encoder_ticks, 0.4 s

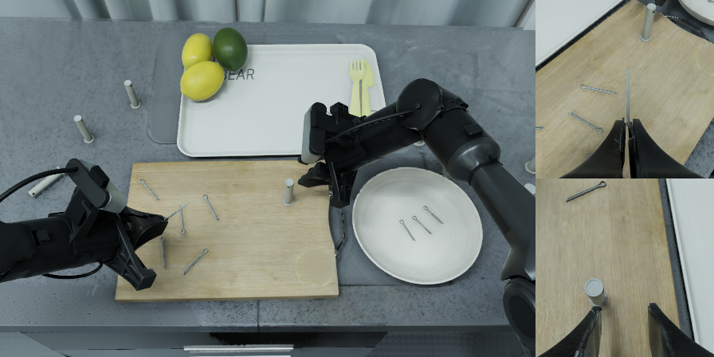R joints 20 112 -95 39 64 -86, 390 -33 82, 8 61 -79, 100 -1 9, 29. L joints 0 63 -48 -48 54 66, 265 164 142, 47 -58 -66, -73 -68 7, 2. Camera 5 11 705, 51 2 -86, 3 -100 -1
2275,3322,968,2489,2774,1069,29,2049,2765,1502,1501,2658,2797,2

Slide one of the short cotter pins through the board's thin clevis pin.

2274,3324,990,2530,2819,1054,30,2065,2760,1512,1521,2613,2805,0
